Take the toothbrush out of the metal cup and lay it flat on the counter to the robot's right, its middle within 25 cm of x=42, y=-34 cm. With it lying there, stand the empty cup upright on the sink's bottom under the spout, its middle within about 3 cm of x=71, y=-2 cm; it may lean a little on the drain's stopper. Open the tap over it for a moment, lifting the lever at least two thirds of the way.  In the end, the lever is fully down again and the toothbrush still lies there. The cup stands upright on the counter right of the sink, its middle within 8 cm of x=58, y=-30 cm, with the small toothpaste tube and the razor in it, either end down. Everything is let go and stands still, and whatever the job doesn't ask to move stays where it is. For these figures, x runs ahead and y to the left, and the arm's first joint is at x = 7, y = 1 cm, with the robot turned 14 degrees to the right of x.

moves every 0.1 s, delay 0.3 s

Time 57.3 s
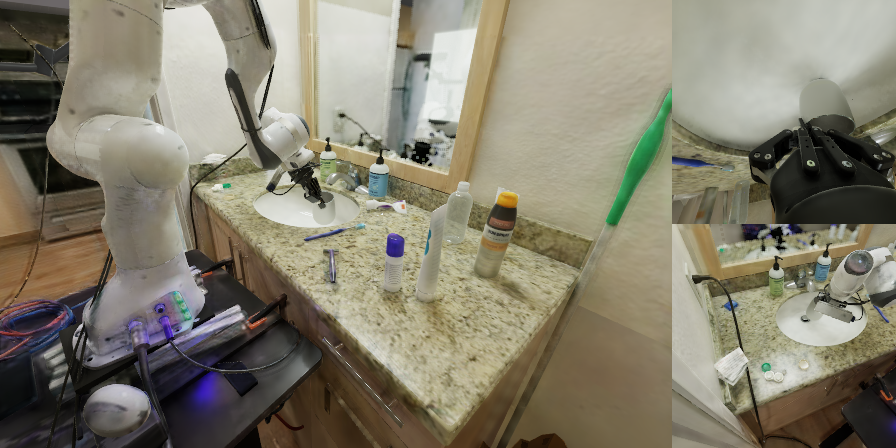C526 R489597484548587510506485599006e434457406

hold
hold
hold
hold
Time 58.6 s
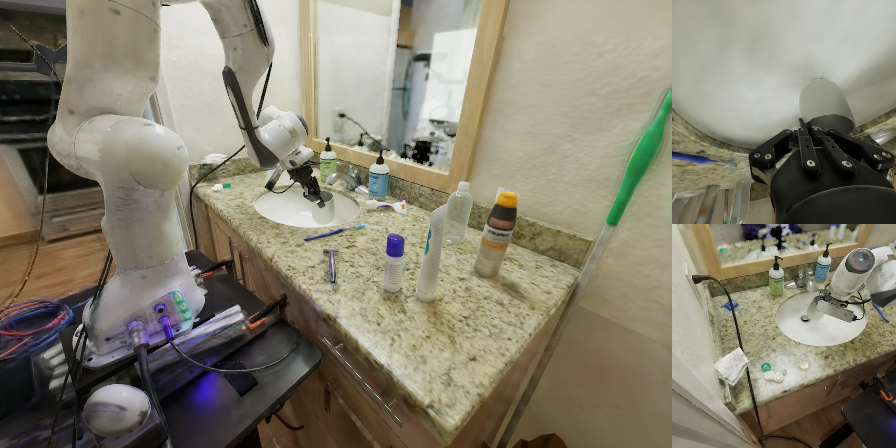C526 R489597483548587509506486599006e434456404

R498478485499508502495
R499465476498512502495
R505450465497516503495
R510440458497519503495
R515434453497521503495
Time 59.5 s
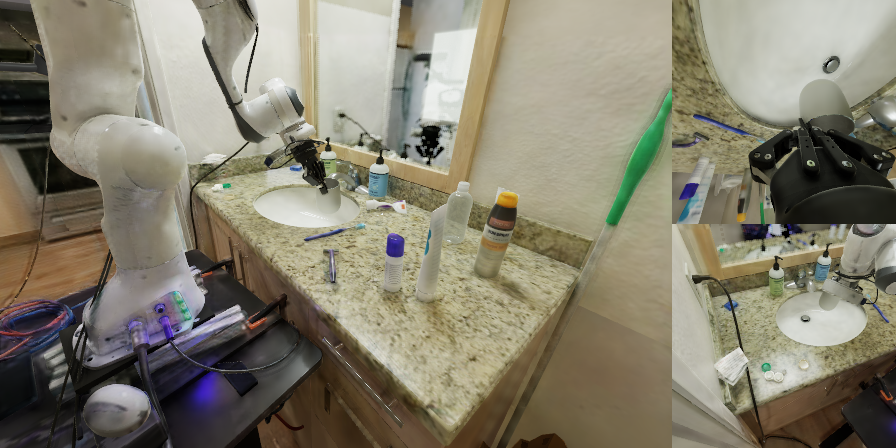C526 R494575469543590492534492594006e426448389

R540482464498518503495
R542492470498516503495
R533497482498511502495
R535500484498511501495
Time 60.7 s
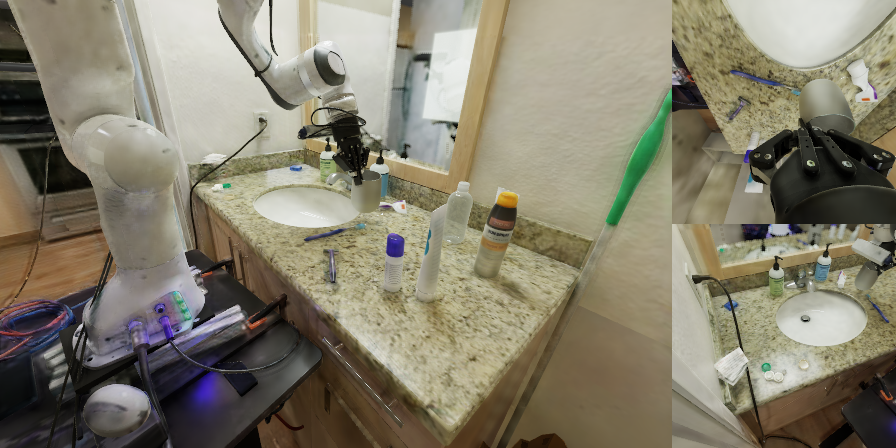C526 R519562439526592471572502570006e428447381

R534512487497510501495
R532514487497510501495
R530513488497509500495
R525509493498507500495
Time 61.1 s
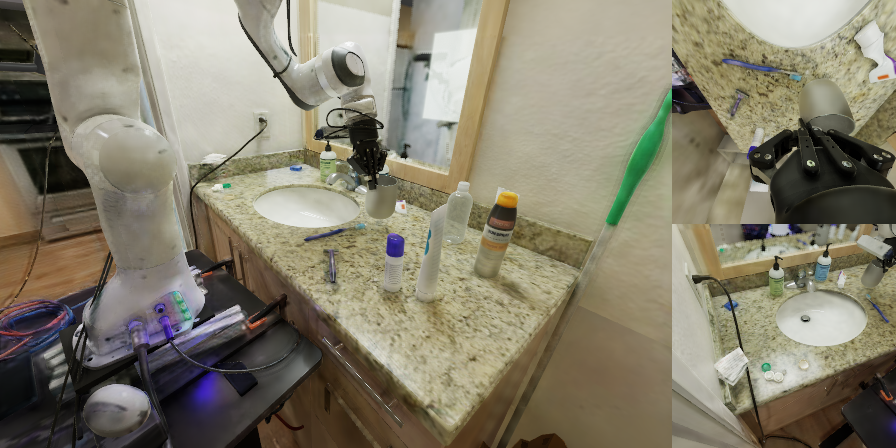C526 R527564432520592467579505561006e433448385

R521510496498505499495
R517510498498504499495
R516511499498504499495
R515511499498504499495
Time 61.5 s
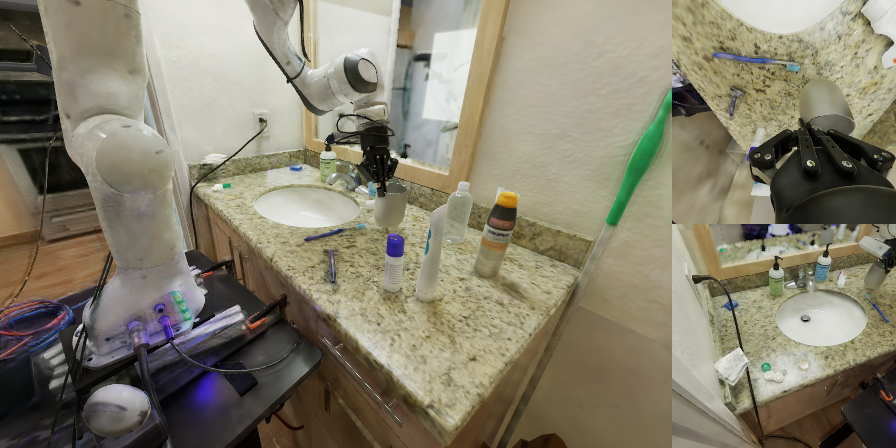C526 R532567429517592465583507556006e437450387

R516511499498504499495
R516510499499504498495
R515509500499504498495
R514510501499503498495
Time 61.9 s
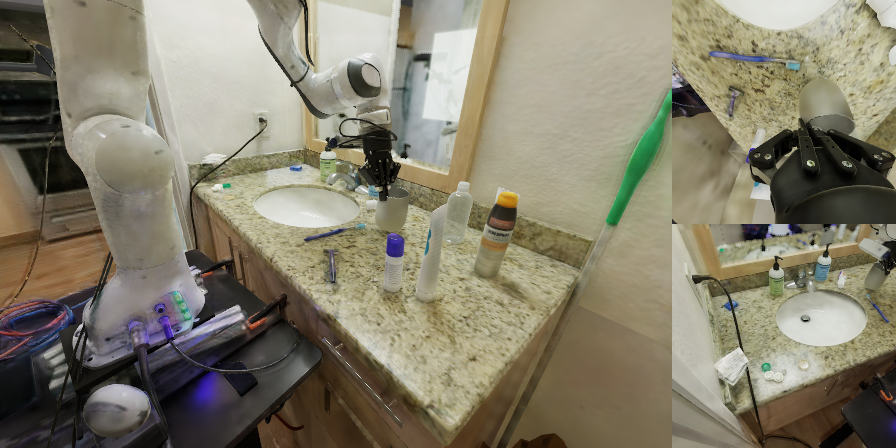C526 R533569427515592463583508555006e439451389

R514508503499503497495
R514506503500503497495
R514505504500503497495
R514504504500503497495
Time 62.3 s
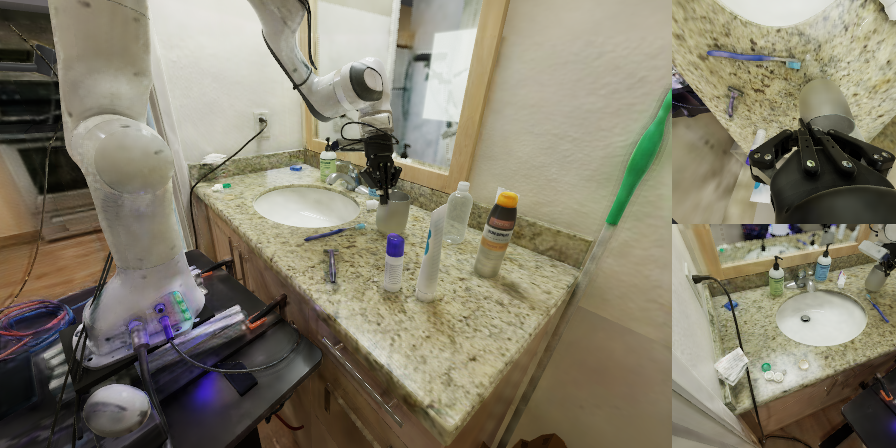C526 R533571427514592462584509554006e440452390

R514504503500503497495
R513504503500503497495
R513504503500503497495
R513504503500503497495
R513504503500503497495
R513504503500503497495
R512504503500502497495
R509504503
R505504503
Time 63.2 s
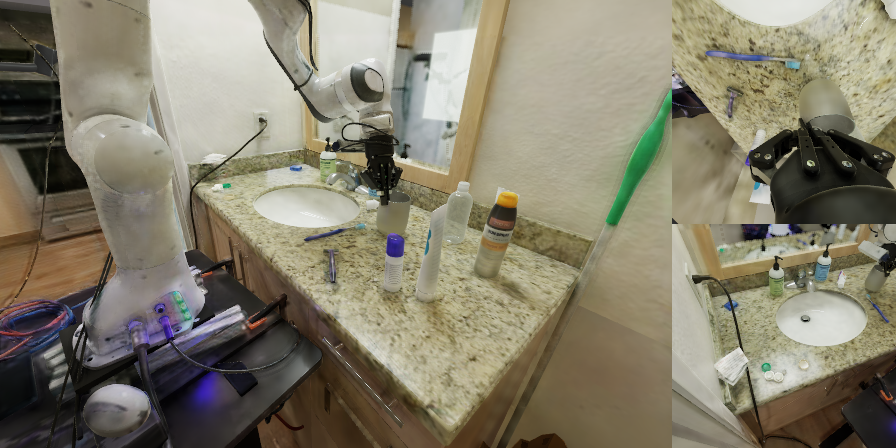C526 R534571427514592462584509553006e440452390

R502503502
R501503501
R500503501
R500503501
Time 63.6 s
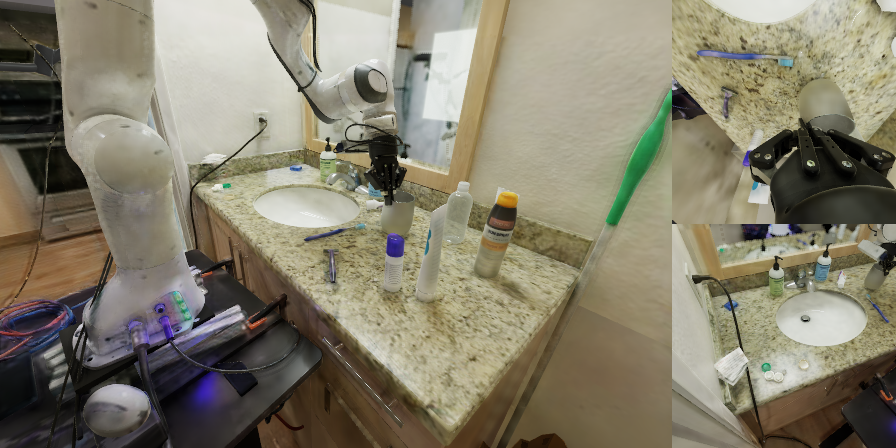C526 R536571427515591462585508552006e441453391

R500503501
R500503501
R500503501
R500503500
R500503500
R500503500
R500503499
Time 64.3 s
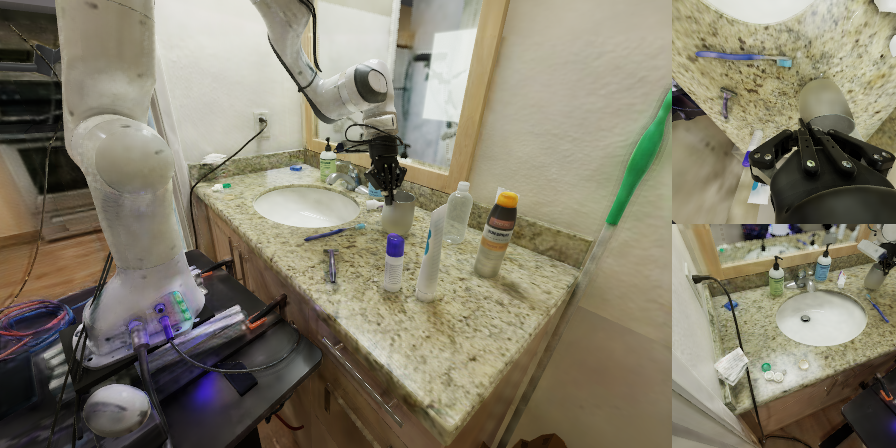C526 R537572428515591463585507552006e441453391

R500503499499500500535
R500503499499500500535
R500503499499500500532
R500499499499500500522
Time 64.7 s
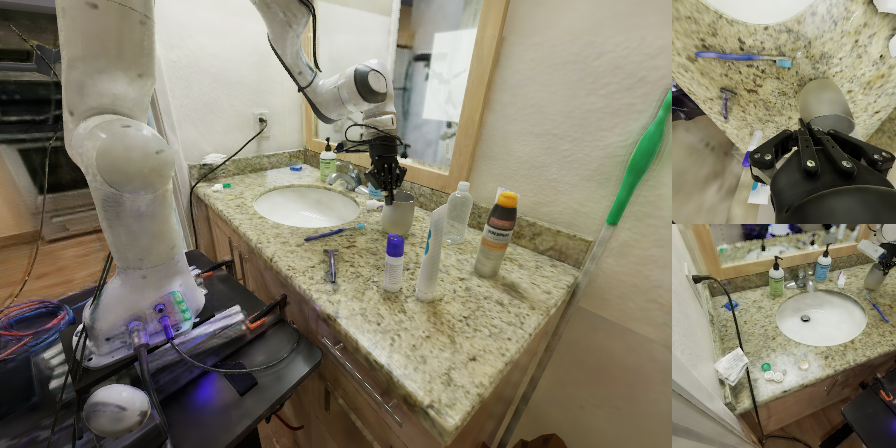C526 R537572428515591463585507552008e442453392

R500496499500500500513
R501494499
R501494499
R501494499
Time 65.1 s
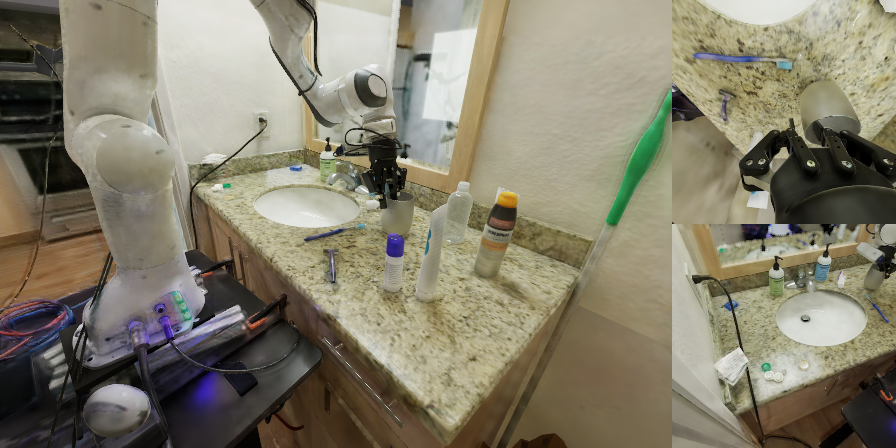C526 R536574428515591462585508552040e442454393

R501494499
R501494499
R500494499
R499495498
R498496498
R497493499
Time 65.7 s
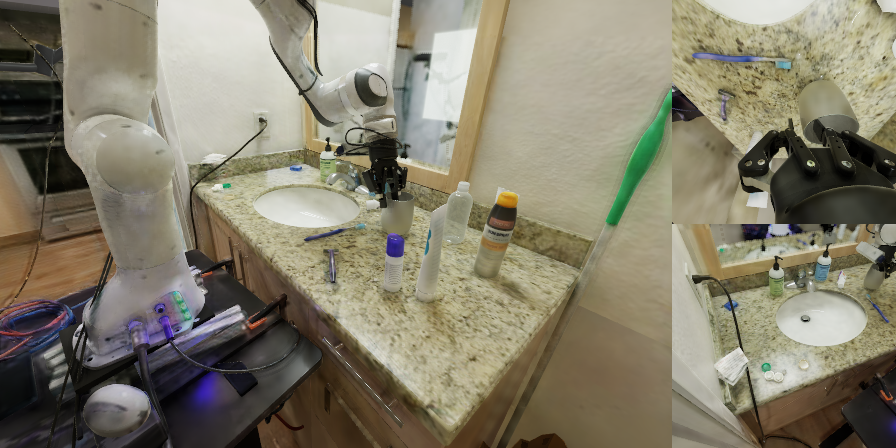C526 R537573428515591462585507552041e442454393

R497490500
R494481502
R491472503
R480468498497503501496
R470466492495506501500
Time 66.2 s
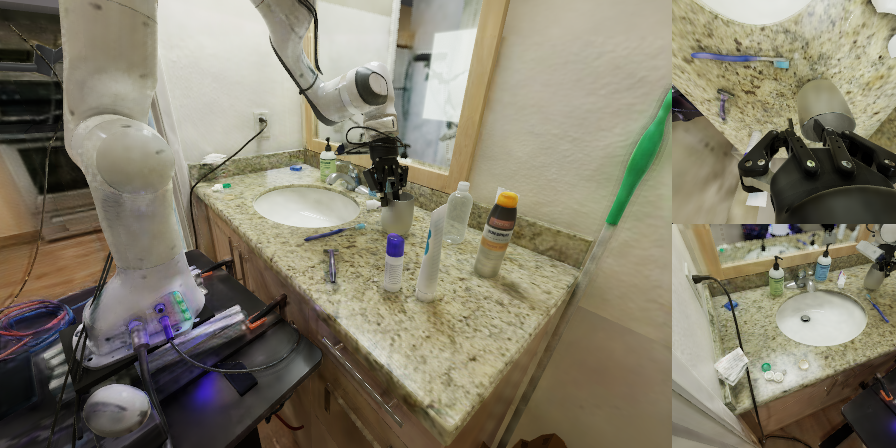C526 R538572429516591463585506552041e442453392

R460475482493509501500
R455484474491511501500
R454492469491511501500
R454500466491512501500
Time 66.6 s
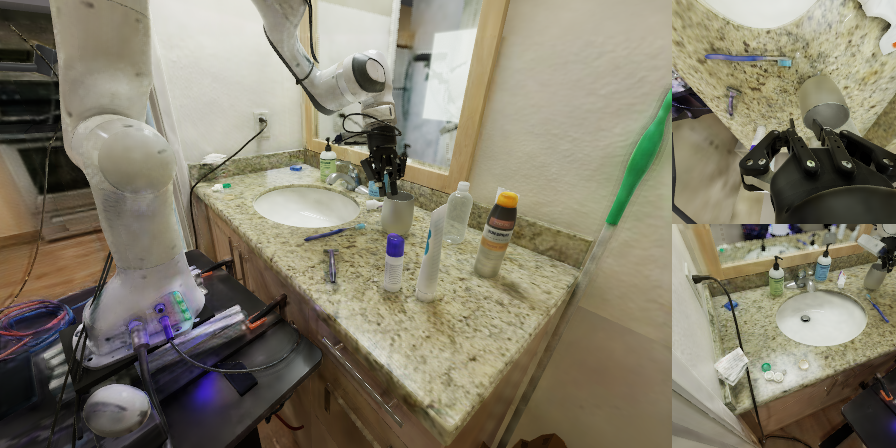C526 R533564428514590460588507548037e438451390

R454506464490512500500
R455509464490513500500
R456514465490513500500
R457518467490512500500
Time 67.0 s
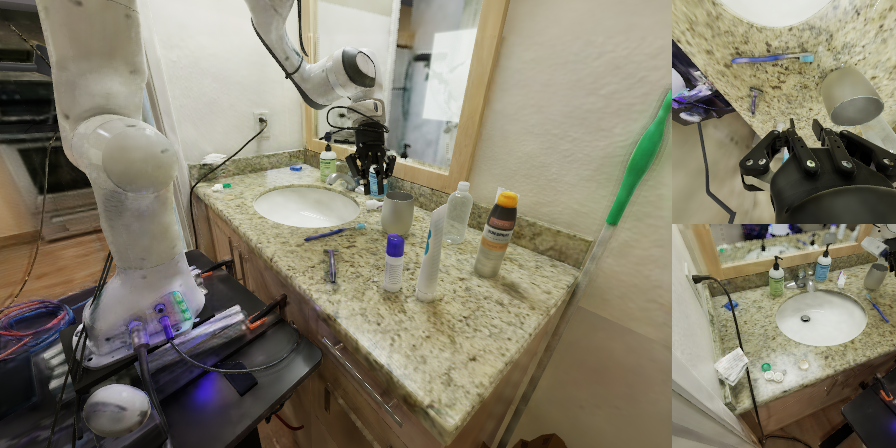C526 R522564421507587451593512535037e435449387

R460519469490511499500
R468514476492508499500
R473511479493507499500
R478509482494506500500
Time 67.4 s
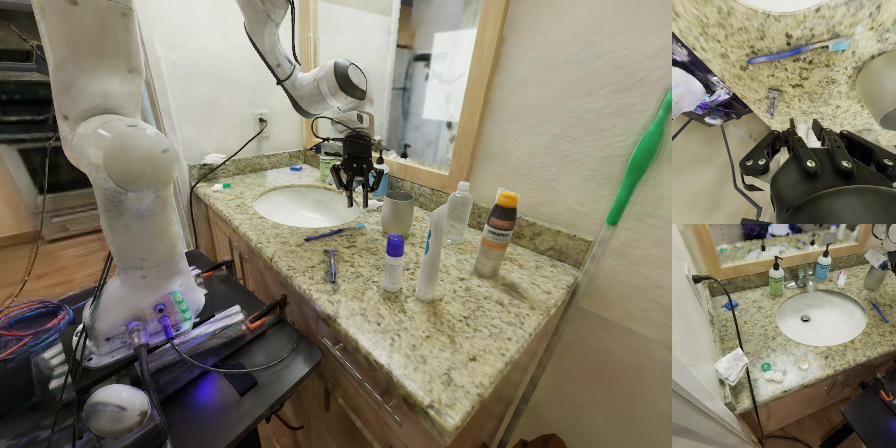C526 R512570412500582443597515521037e434449386

R480508483494506500500
R482508485494505500500
R484507487495504500500
R486506489495503501500
